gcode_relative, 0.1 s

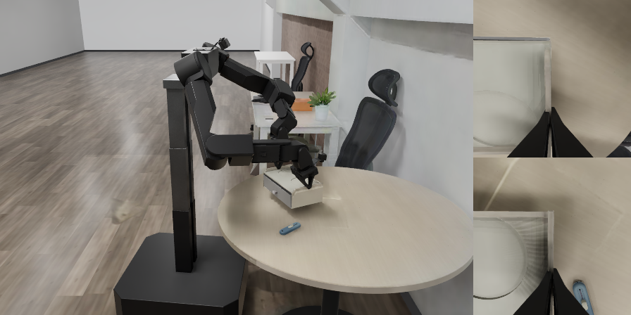R 587 -291 130, 30 18 -94, 51 -86 0, 2. L 461 -85 126, 1 -1 -100, -50 87 -1, 2. Base. Camera 488 -1817 799, -11 93 -34, 99 12 0

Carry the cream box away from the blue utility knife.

T1 G91 G1 X4.6 Y13.0 Z1.1 A0.3 B-0.2 C2.5 S0.0
T2 G91 G1 X-2.8 Y4.3 Z1.7 A-0.3 B-0.5 C2.9 S0.0
M100 (base) 0.0 0.0 -0.1
